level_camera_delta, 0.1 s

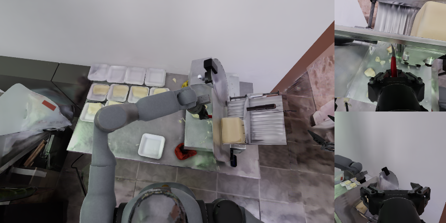R 546 650 244, -51 26 82, 85 -3 53, 102. L 230 1014 417, 51 86 6, 10 1 -100, 18. Camera 1247, 0 91 41, 100 0 0

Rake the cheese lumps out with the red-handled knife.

L510507502500500500482
